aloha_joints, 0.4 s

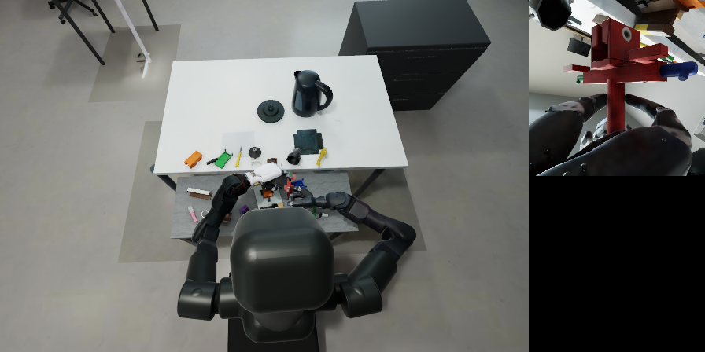R joints -37 -51 53 -12 -135 -5 -41, 404 -76 101, 82 56 -14, -57 74 -37, 16, tips 0 101 166, -2 142 180, -10 98 117, -31 99 119, -48 100 120. L joints -42 14 -23 -6 25 -2 -46, 409 -53 155, -22 -56 -80, 56 -74 37, 42, tips -8 108 159, -6 173 168, 8 110 110, 33 113 109, 41 114 111. Camera 40 24 1092, 40 1 -92, -2 -100 -2
[-0.731, 0.238, -0.400, -0.108, 0.440, -0.041, -0.803, 0.47, -0.008, 0.108, 0.159, -0.006, 0.173, 0.168, 0.008, 0.110, 0.110, 0.033, 0.113, 0.109, 0.041, 0.114, 0.111, -0.638, -0.884, 0.930, -0.212, -2.350, -0.088, -0.717, 0.18, 0.000, 0.101, 0.166, -0.002, 0.142, 0.180, -0.010, 0.098, 0.117, -0.031, 0.099, 0.119, -0.048, 0.100, 0.120]

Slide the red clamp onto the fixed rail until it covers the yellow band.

[-0.700, 0.252, -0.380, -0.133, 0.432, -0.037, -0.794, 0.54, -0.007, 0.109, 0.158, -0.006, 0.172, 0.168, 0.008, 0.110, 0.110, 0.033, 0.113, 0.109, 0.041, 0.114, 0.111, -0.638, -0.884, 0.930, -0.211, -2.350, -0.088, -0.717, 0.00, 0.000, 0.101, 0.166, -0.002, 0.143, 0.180, -0.010, 0.098, 0.117, -0.031, 0.099, 0.119, -0.048, 0.100, 0.120]
